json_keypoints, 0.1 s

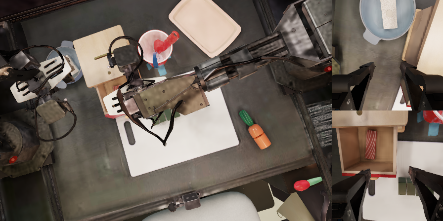R 17 61 139, 30 18 -94, 9 -98 -16, 63. L 110 250 123, 3 -5 -100, 24 -97 5, 42. Camera -108 -5 702, 11 0 -99, -28 -96 -3
{"right": {"points": [-19.1, 39.2, 251.3, 13.5, 101.7, 145.7, 21.1, 20.4, 132.4]}, "left": {"points": [106.5, 255.5, 243.2, 117.0, 219.6, 125.0, 102.2, 279.7, 121.7]}}

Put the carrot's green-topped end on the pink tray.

{"right": {"points": [-46.8, -21.4, 250.0, -29.6, 36.6, 138.3, -19.0, -45.7, 128.4]}, "left": {"points": [28.7, 241.6, 249.8, 42.4, 206.6, 131.8, 31.0, 266.4, 128.6]}}
